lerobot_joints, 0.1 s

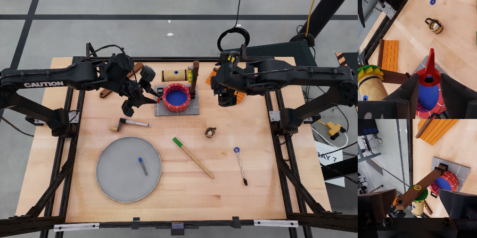R joints -5 80 75 -56 34 -23, 122 -152 247, 60 36 -72, -76 -2 -65, 79. L joints 14 77 60 -24 13 62, 52 71 220, -4 -77 -63, -60 52 -60, 22. Camera -304 6 933, 36 -2 -93, -2 -100 2
{"right_j1.pos": -4.9, "right_j2.pos": 80.2, "right_j3.pos": 74.5, "right_j4.pos": -56.4, "right_j5.pos": 33.7, "right_j6.pos": -23.3, "right_grip.pos": 99, "left_j1.pos": 13.8, "left_j2.pos": 76.6, "left_j3.pos": 60.5, "left_j4.pos": -24.2, "left_j5.pos": 12.7, "left_j6.pos": 61.9, "left_grip.pos": 27}

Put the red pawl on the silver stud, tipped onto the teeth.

{"right_j1.pos": -4.9, "right_j2.pos": 80.2, "right_j3.pos": 74.5, "right_j4.pos": -56.4, "right_j5.pos": 33.7, "right_j6.pos": -23.3, "right_grip.pos": 100, "left_j1.pos": 17.6, "left_j2.pos": 81.7, "left_j3.pos": 62.5, "left_j4.pos": -16.4, "left_j5.pos": 16.0, "left_j6.pos": 48.6, "left_grip.pos": 0}
